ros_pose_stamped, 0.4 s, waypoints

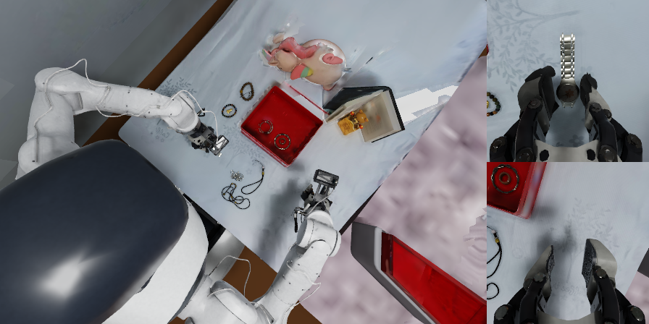R 408 -291 153, 57 21 -79, 35 -94 0, 36. L 294 110 67, -2 -44 -90, -100 3 0, 29. Camera 226 -116 1102, 10 8 -99, 64 -77 0
right_pose: {position: {x: 0.4079, y: -0.2908, z: 0.1526}, orientation: {x: -0.932, y: -0.166, z: -0.318, w: 0.057}}
right_gripper: {position: 0.0356}
left_pose: {position: {x: 0.2937, y: 0.1097, z: 0.0673}, orientation: {x: 0.677, y: -0.700, z: 0.158, w: 0.165}}
left_gripper: {position: 0.0286}

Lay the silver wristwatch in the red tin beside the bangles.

right_pose: {position: {x: 0.4078, y: -0.2908, z: 0.1524}, orientation: {x: -0.932, y: -0.166, z: -0.318, w: 0.056}}
right_gripper: {position: 0.0354}
left_pose: {position: {x: 0.4095, y: 0.0489, z: 0.1094}, orientation: {x: 0.804, y: -0.540, z: 0.210, w: 0.131}}
left_gripper: {position: 0.0000}
